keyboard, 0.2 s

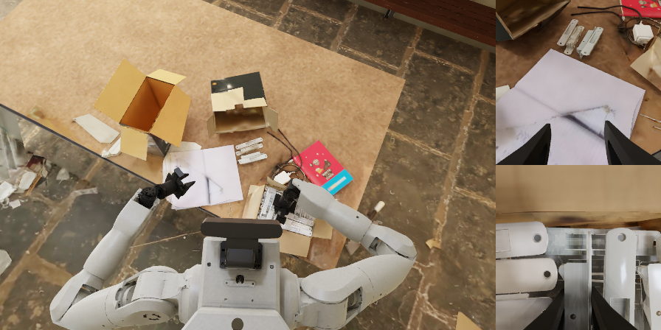R 163 1368 283, -22 92 -32, -93 -10 36, 20. L -239 1241 406, 66 53 54, 64 -2 -77, 45. Camera 1447, 1 93 36, 100 -1 0

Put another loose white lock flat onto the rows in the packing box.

R> z11
